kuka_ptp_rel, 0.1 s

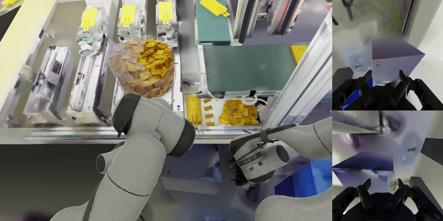R joints -52 69 34 -143 29 200 26, 334 -212 417, 8 39 -92, -100 1 -9, 88. L joints -35 61 29 -134 -129 121 17, 390 188 423, 27 -47 -84, 96 6 28, 88. Camera 10 18 1558, 53 7 -85, -1 -100 -9

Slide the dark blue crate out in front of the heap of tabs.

R: PTP_REL {A1 -0.65, A2 1.21, A3 0.00, A4 1.23, A5 -0.89, A6 -0.23, A7 -0.86}
L: PTP_REL {A1 0.02, A2 1.11, A3 -0.13, A4 1.51, A5 0.10, A6 0.80, A7 -0.10}
